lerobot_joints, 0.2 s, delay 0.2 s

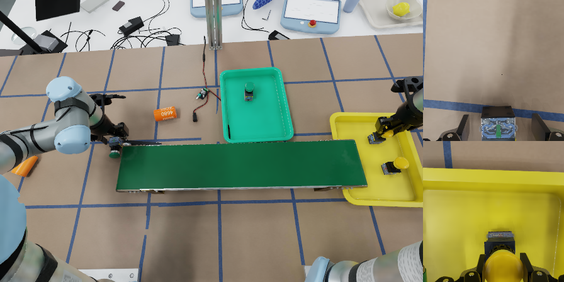R joints 56 -73 111 -129 -89 -33, 520 -558 73, 0 0 -100, 1 -100 0, 40. L joints -75 -113 -114 -44 90 8, 546 387 23, 0 0 -100, 12 -99 0, 71. Camera 184 -18 792, 41 5 -91, -1 -100 -6
{"right_j1.pos": 56.3, "right_j2.pos": -72.6, "right_j3.pos": 110.9, "right_j4.pos": -128.6, "right_j5.pos": -88.7, "right_j6.pos": -33.1, "right_grip.pos": 46, "left_j1.pos": -75.1, "left_j2.pos": -112.8, "left_j3.pos": -113.8, "left_j4.pos": -44.1, "left_j5.pos": 89.5, "left_j6.pos": 8.3, "left_grip.pos": 80}

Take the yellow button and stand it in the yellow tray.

{"right_j1.pos": 56.4, "right_j2.pos": -72.5, "right_j3.pos": 111.0, "right_j4.pos": -128.8, "right_j5.pos": -88.7, "right_j6.pos": -33.0, "right_grip.pos": 8, "left_j1.pos": -75.1, "left_j2.pos": -113.0, "left_j3.pos": -113.8, "left_j4.pos": -43.9, "left_j5.pos": 89.5, "left_j6.pos": 8.4, "left_grip.pos": 76}
